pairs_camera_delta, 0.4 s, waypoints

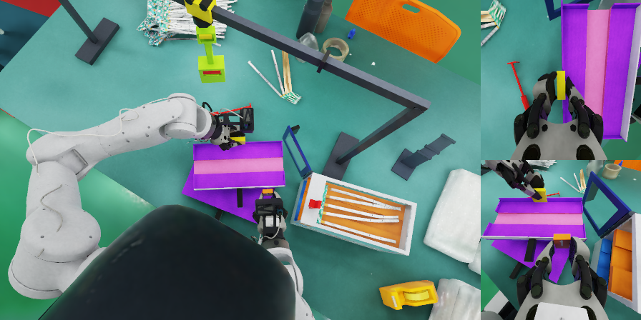R 81 107 828, -6 -78 62, 100 -6 2, 29. L -9 -63 894, 57 18 80, 3 97 -24, 15. Camera 982, 0 -24 -97

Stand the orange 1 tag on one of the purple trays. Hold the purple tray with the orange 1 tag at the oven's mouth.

R: position x=-6 y=-14 z=+1 rotation rx=+2.8 ry=+0.1 rz=+1.2 grip=-29 | L: position x=+0 y=+0 z=+0 grip=-15
